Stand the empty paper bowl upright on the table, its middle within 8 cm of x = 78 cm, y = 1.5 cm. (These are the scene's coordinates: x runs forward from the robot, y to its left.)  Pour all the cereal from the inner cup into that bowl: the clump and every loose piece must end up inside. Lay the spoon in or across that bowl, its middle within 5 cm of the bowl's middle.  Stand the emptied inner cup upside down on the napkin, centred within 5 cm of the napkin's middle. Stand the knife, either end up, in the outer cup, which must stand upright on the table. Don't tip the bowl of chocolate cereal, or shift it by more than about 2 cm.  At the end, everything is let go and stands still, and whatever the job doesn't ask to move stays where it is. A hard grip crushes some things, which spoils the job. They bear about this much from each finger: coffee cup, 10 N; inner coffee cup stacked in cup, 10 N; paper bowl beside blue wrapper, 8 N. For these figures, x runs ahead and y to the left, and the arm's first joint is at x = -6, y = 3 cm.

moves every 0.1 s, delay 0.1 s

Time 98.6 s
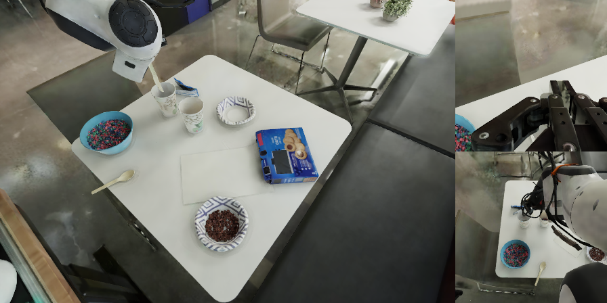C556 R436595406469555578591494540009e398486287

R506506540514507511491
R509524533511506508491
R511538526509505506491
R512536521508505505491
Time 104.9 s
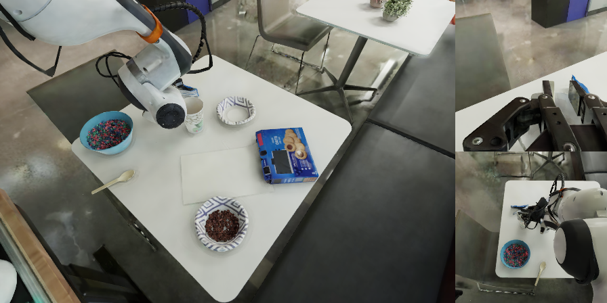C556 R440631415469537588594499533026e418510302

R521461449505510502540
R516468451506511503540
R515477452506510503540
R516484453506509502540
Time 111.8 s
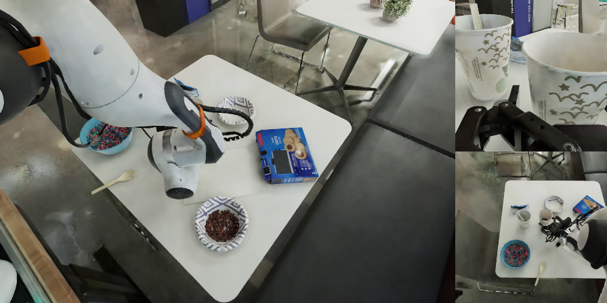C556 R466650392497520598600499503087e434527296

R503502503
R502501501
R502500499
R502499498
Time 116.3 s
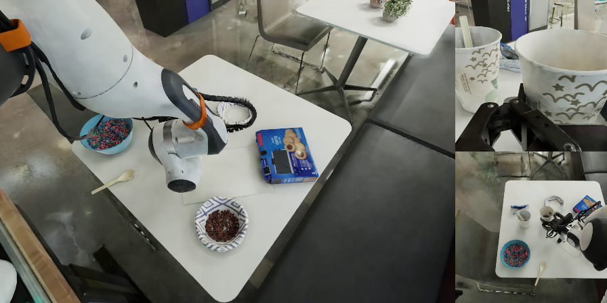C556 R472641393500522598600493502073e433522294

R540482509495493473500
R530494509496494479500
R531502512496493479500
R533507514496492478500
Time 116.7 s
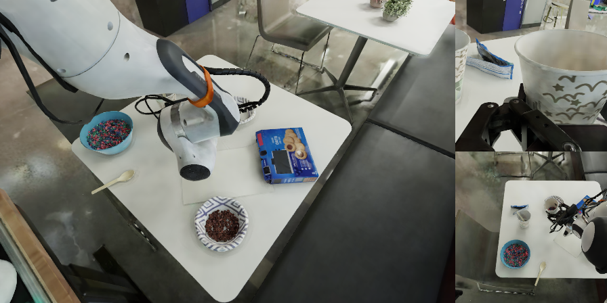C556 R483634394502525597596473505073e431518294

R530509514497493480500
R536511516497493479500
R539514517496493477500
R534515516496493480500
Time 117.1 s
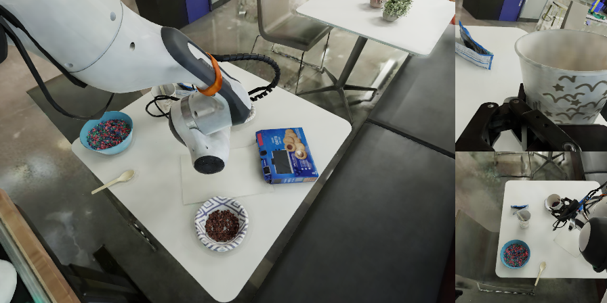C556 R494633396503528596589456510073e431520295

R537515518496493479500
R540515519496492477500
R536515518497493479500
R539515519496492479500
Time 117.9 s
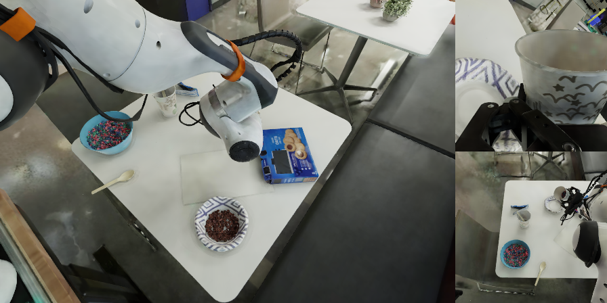C556 R517632401507532595568429518073e434532299

R531516518496493481500
R522516516497494486500
R518516516497494487500
R514516515497494488500
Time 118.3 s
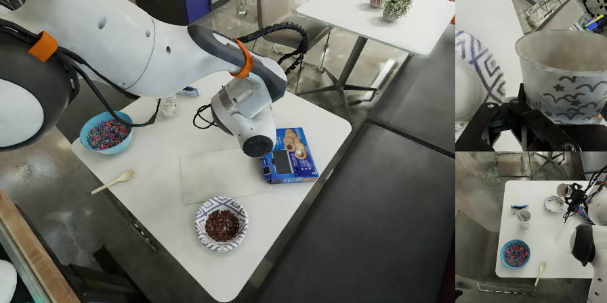C556 R525633403509532594559422521073e436539300

R513515514497494488500
R511515514497494489500
R509514513497495490500
R507515512497495491500
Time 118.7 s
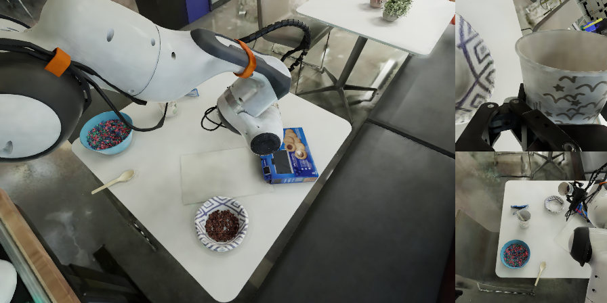C556 R530633404510533594553418523073e436544300

R506515512498495491500
R505514512498494491500
R503514511497495492500
R500514510497495493500
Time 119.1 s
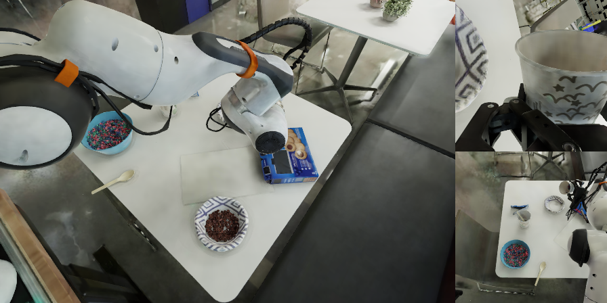C556 R533633405511533594549416524073e437548300

R497514510498495494500
R495514509498495495500
R494514509498495496500
R494514508498496496500
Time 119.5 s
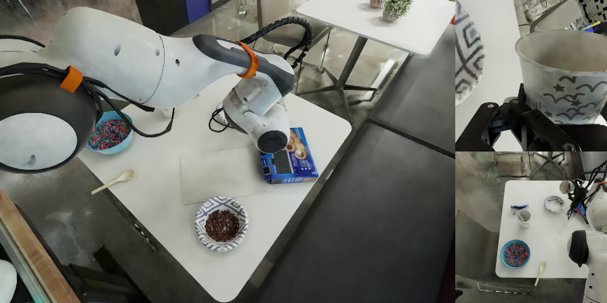C556 R534633405511533594547415524073e437550300

R494513508498496496500
R494513507498496496500
R493513507498496496500
R493513507498496496500
R493513507498496496500
R493513507498496496500
R493513507498496496500
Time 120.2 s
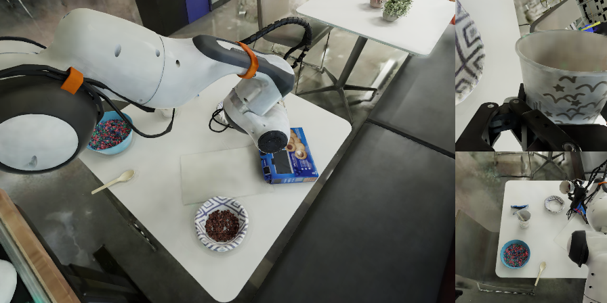C556 R534633406511533594547415524073e437551300

R494512507498496497500
R496509506499497498500
R499504503
hold
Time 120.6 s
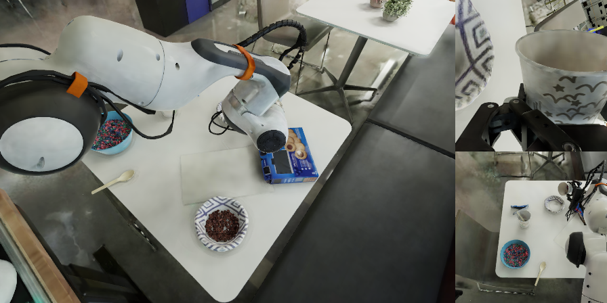C556 R532637407509534593544414527073e436553301

hold
hold
hold
hold
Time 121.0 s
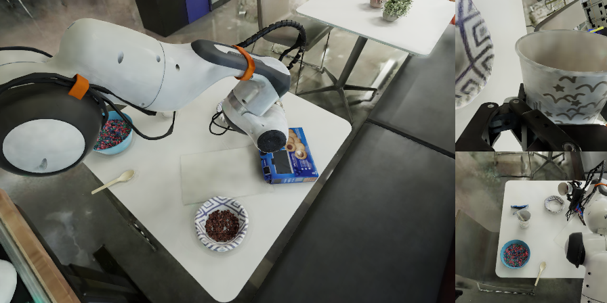C556 R533636407510534593543414527073e436554301

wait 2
R497502502499497493500
R495505504499494485500
R493507506498491478500
R492508508498490475500
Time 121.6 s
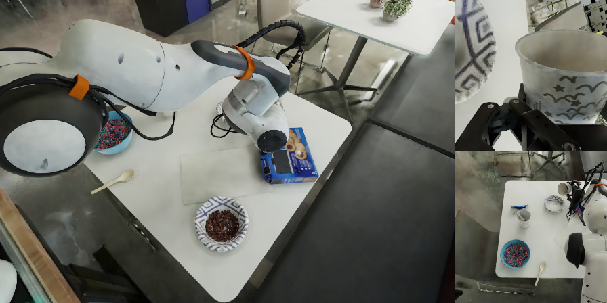C556 R532637408509535593532410530072e436554301

R490508509498490474500
R490508509498490473500
R490506508499491474500
R491505507499492475500
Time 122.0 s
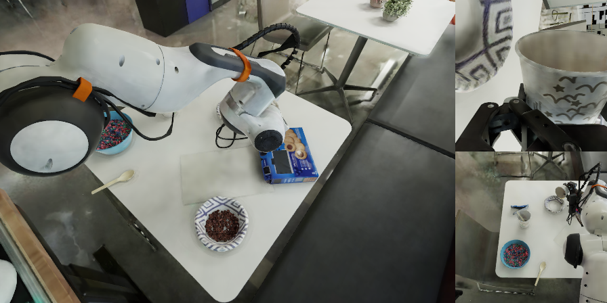C556 R529640410507536593505407535072e435556302

R492503506500494478500
R492502505500495479500
R492501504500496480500
R491500503500496481500
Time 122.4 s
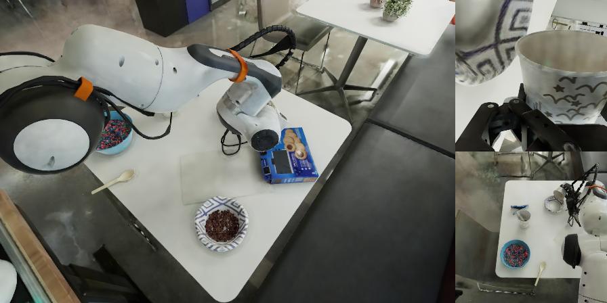C556 R527642412506535593481408536072e435556303

R491500502499496481500
R492498502499496481500
R492496502499496481500
R493495502499496481500
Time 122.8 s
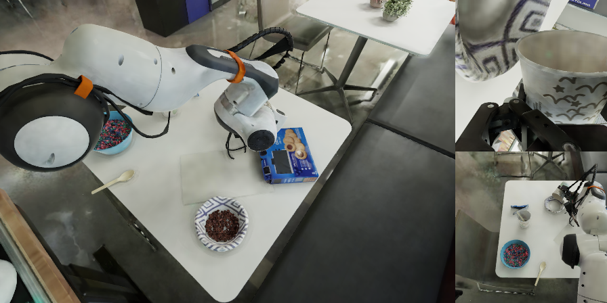C556 R524643413506535594462414534073e434556304

R493494502499496482500
R493493502499497482500
R493493502499497482500
R493493501498497481500
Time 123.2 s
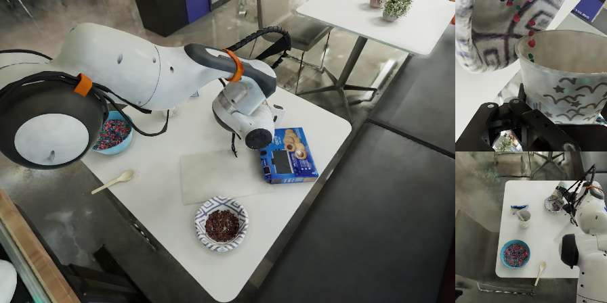C556 R523642415506534594445423531073e433556305

R492493500498496481500
R491493500498496481500
R490493499498497481500
R488493498497497481500
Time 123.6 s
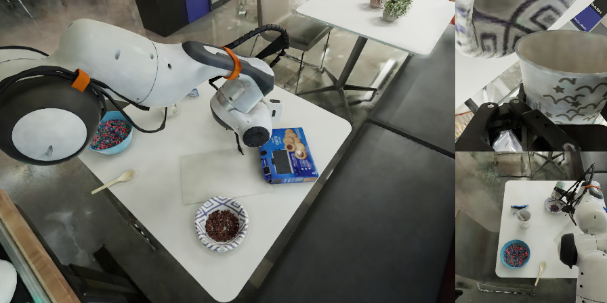C556 R521641416506533594429435527073e433555306

R487494497497497481500
R486493496497497481500
R484493494497496480500
R484492492497497481500
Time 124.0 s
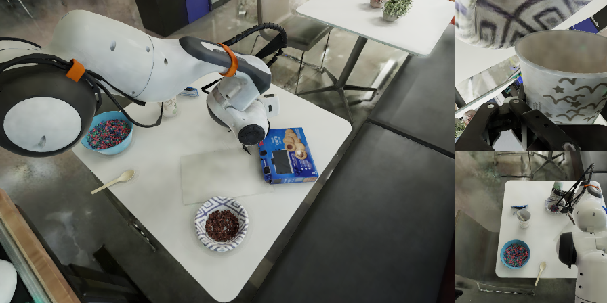C556 R518641417506533594416450523073e432552307

R484492492497497482500
R485492491498498484500
R485492491498498485500
R485492491498498486500
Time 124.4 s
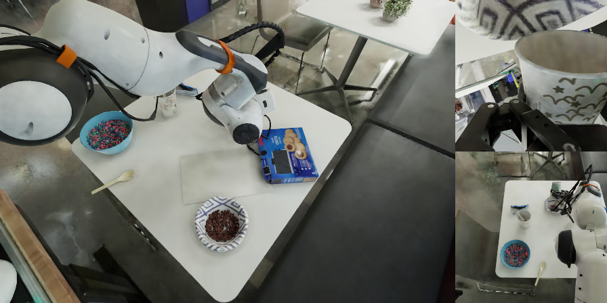C556 R515640417507533594408465519073e430548308

R485492491498498487500
R487492492498499490500
R489492492499500494500
R492493493499501496500
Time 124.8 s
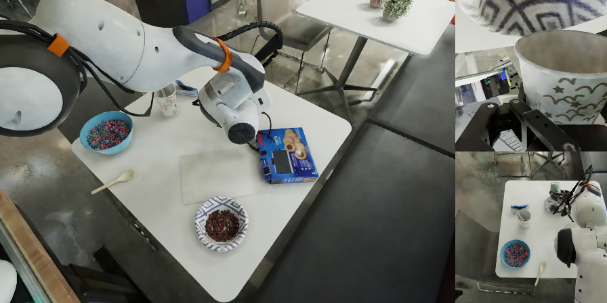C556 R513640417507534594404475516073e430545308

R493494493
R494494494
R494494494
R494494494
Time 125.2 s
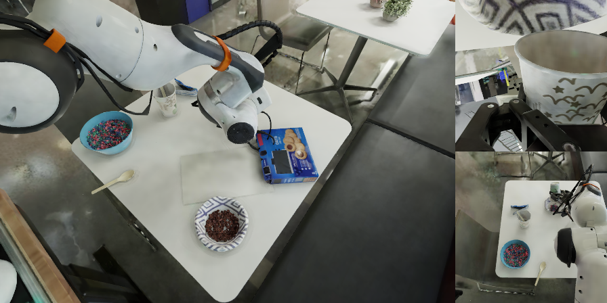C556 R513640416507534594404477516073e429544308

R494494495
R495494495
R495494495
R495494495
R495494495
R495494495
R494496495
R494500494
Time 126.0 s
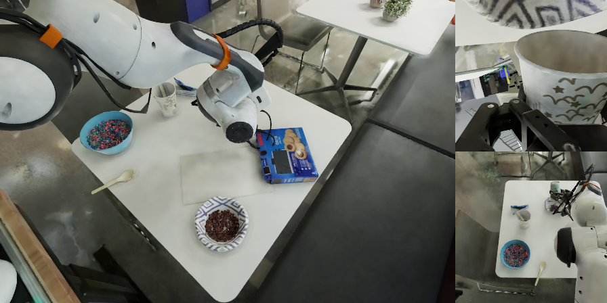C556 R513637416508533594404478516073e429542308

R495505493
R496507494
R499506496
R500504499
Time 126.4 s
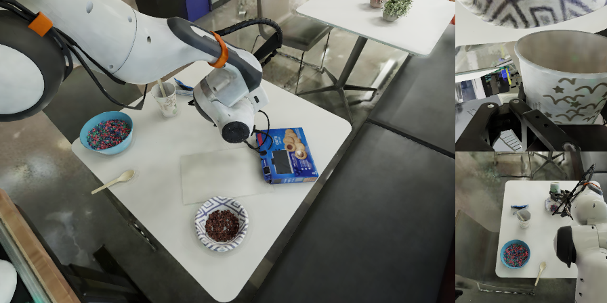C556 R511638415509534593404478517073e428539308

R502501501
R502500502
R502500503
R502501503
R502501503
R502501502
R502502502
R502502502
R502501503
R502501503
R502501503
R499497489498498498500
R495494474496497496500
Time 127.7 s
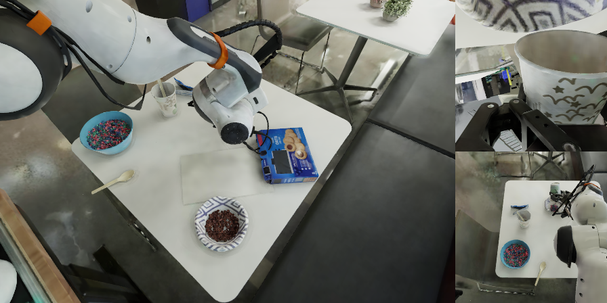C556 R511638414509535593404478517073e428537308

R491490462494495494500
R490489465495495495500
R485491462496494496500
R482494459496493496500
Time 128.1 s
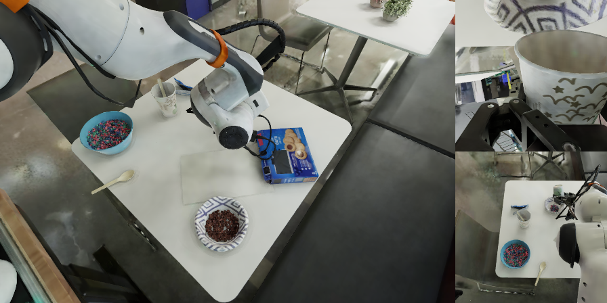C556 R511636404510539592403485517072e427530306

R479498454495493496500
R483499462497494497500
R483498461497494497500
R483498461497493497500
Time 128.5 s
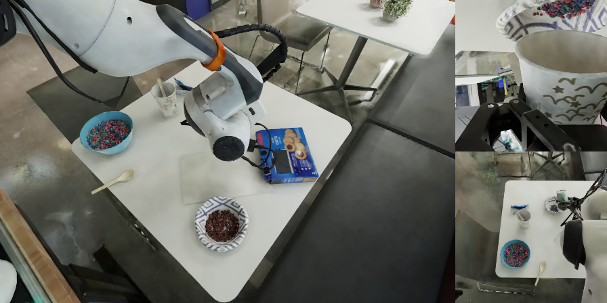C556 R507636392509543590402490515072e426522303

R482499457497493497500
R486498465498494498500
R486498464498494497500
R485498462498494497500
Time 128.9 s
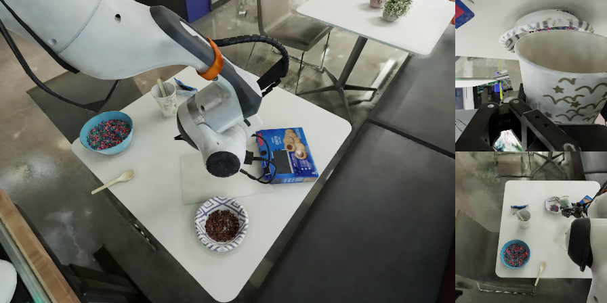C556 R503637380508546588401494512072e425516300

R484499458497493497500
R487498466498494497500
R489502467499494498500
R491506470499494498500
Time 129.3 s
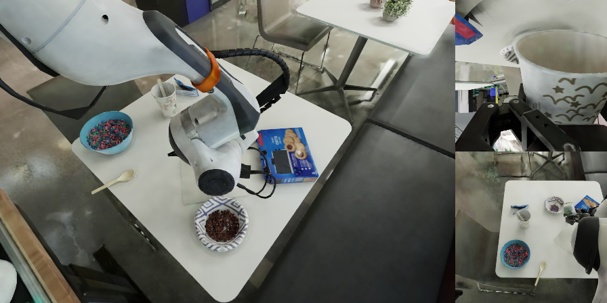C556 R499639368507549587401497510072e425512296

R492510472499494498500
R494510476499495498500
R496510483500495499500
R498509489500496500500
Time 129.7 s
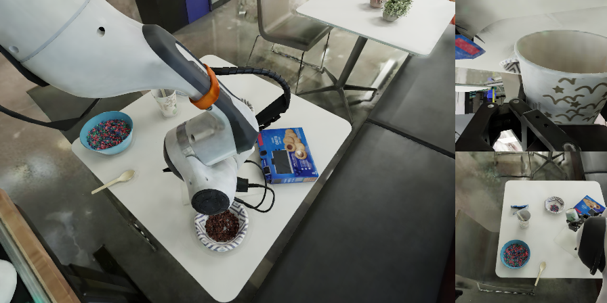C556 R496642359507550586400500508072e426511294

R500509494501496500500
R502509496501496500500e506511504
R503510497501496500500e506512505
R504512497500496500500
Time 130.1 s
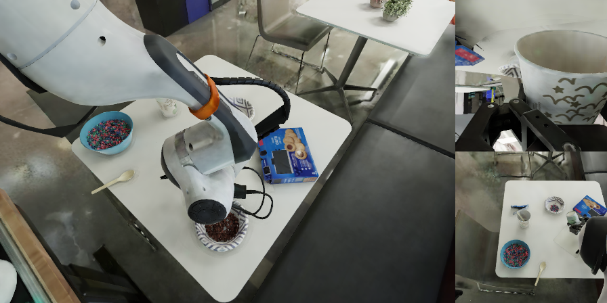C556 R495643356506550586400500507072e426511294

R503514499500496500500
R503515500500496500500
R503513502500496500500
R504511503500497500500
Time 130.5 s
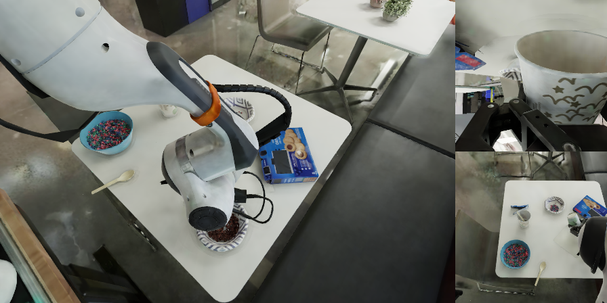C556 R495646354506550586400500507072e427512294

R505508505500497500500
R505507506
R505506506
R505506506
R505506506
R505506506
R505506506
R505506506
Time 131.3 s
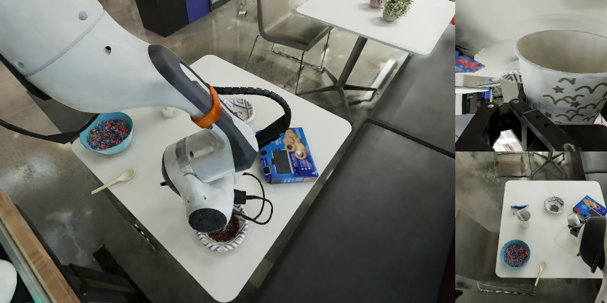C556 R495646354506550586400500506072e427513294

R505506504
R503505503
R502503501
hold
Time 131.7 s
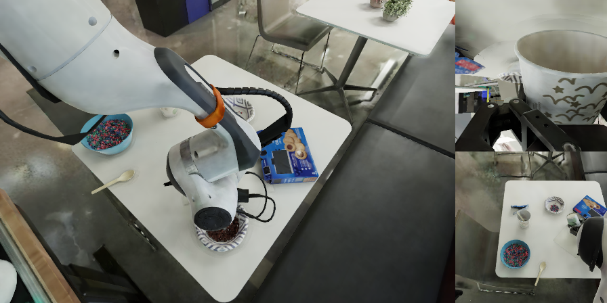C556 R496648355504550586400501505072e428515295

hold
hold
hold
hold
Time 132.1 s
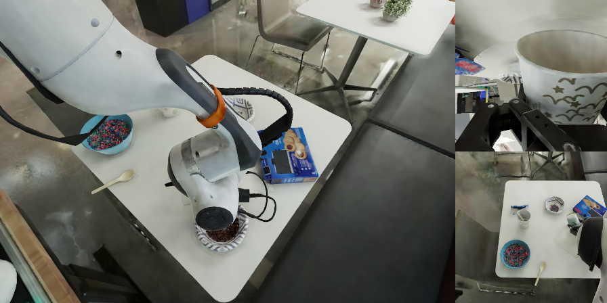C556 R496648355504550586400501504072e428515295

hold
hold
R500504498
R500508497
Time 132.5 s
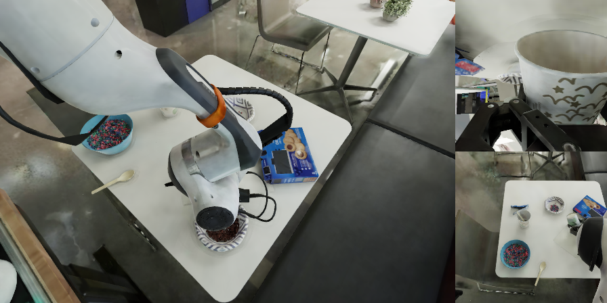C556 R496648355504551586400500504072e428515295

R500512496
R501515495
R502514494
R503512492
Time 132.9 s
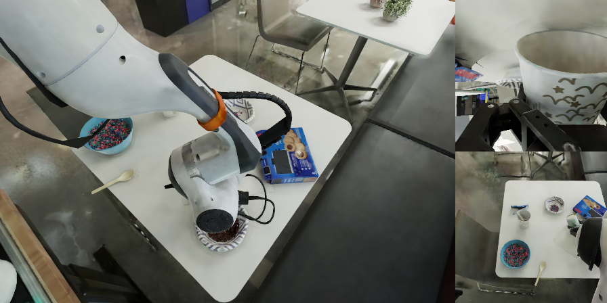C556 R495650354503550586400499504073e429517296

R502512487e503510505
R502512483e502509505
R502512481
R500512482
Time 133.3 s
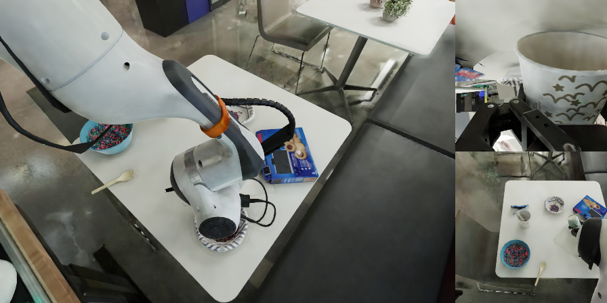C556 R496650352502549587400498503073e430518295

R498512484
R497512485
R496512484
R496512483e498506507
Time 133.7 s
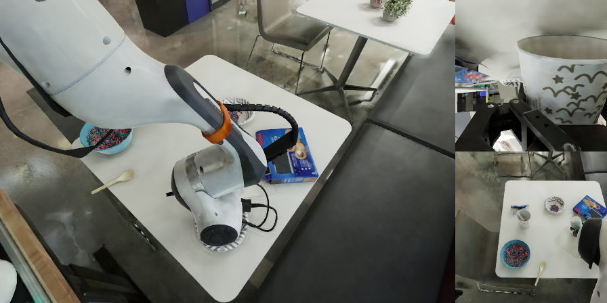C556 R497650349503549587400498504073e430518296

R495511485e498505507
R495511488
R496510493
R496509495
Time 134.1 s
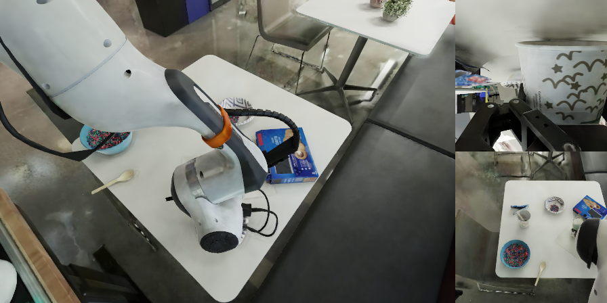C556 R497651347502549587400498504073e430519296

R496509496
R496508496
R496508496
R496508496
R496508496
R496508496
R496508497
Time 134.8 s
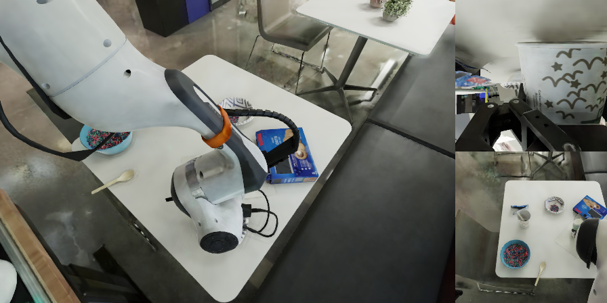C556 R497651346502550587400498504073e430519296

R497507498
R497506499
R497506501
R498505501
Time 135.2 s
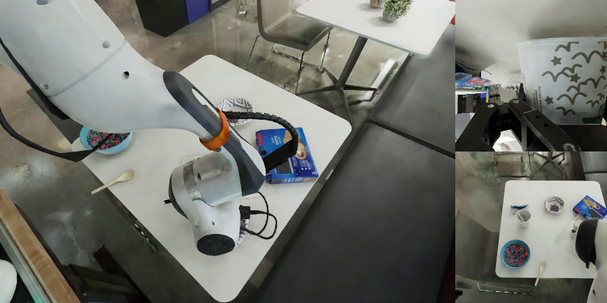C556 R496652345504550587400500504073e429519297

R499504502
R499504502
R499503502
R500503502
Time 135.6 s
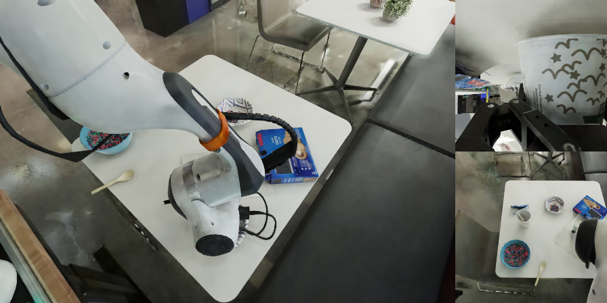C556 R496653345503550586400500504073e429519297

R500503502
R500502502
R500502502
R500502502
R501502502
R501502502
R501501502
R501501502
R501501502
R501501502
R502501502
R502501501
R502501501
R502501501
R502501501
R502499498500500500515
R502497495500500500515
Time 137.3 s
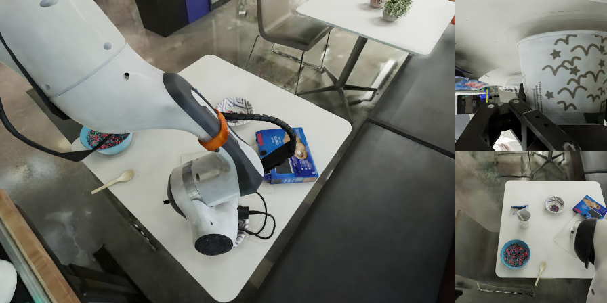C556 R495653345503550586400500504074e429519297

R502492488500500500514
R502484482
R503474473
R501466468e494476488
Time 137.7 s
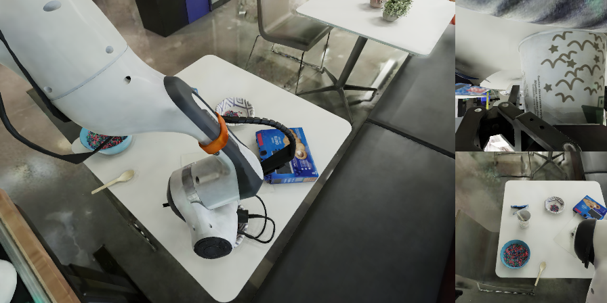C556 R496655341504552585400500505088e429519297

R498450464503499500500e489465482
R495438462504499501500
R492445474504499501500
R491455486504499502500
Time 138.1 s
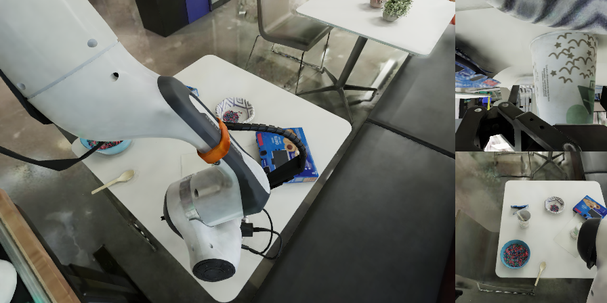C556 R498647330505553585400502505088e428515295

R489468496504499502500
R489477501504498503500
R490482501503498503500
R492482501503498502500
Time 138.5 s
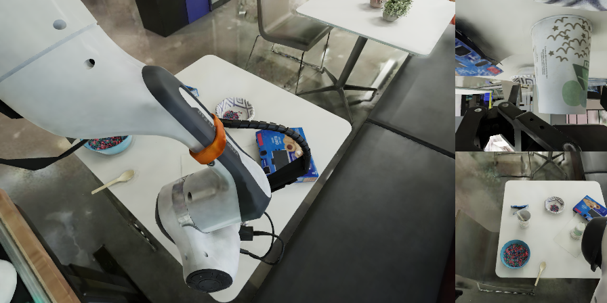C556 R497643329506552585400502506088e427511293

R493482500503498502500
R494481500503498502500
R495481500503499502500
R495481500503499502500
R495481500503499502500
R495481500503499502500
R495481500503499502500
R496482499503499502500
